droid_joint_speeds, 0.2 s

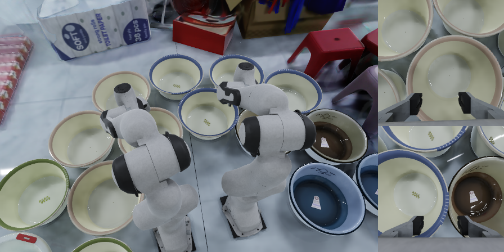R joints -12 -9 -3 -142 -1 133 65, 439 -294 251, -1 0 -100, -55 -83 1, 53. L joints 8 -8 0 -141 0 133 20, 458 243 256, 1 0 -100, 54 -84 1, 53. Camera -264 163 1293, 52 -15 -84, -27 -96 0

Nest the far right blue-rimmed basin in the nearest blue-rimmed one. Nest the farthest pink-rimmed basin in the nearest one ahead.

[-0.17, 0.83, -0.13, 0.75, 0.09, 0.07, 0.64, 0.32, 0.12, 0.83, 0.02, 0.72, -0.02, 0.12, -0.80, 0.31]
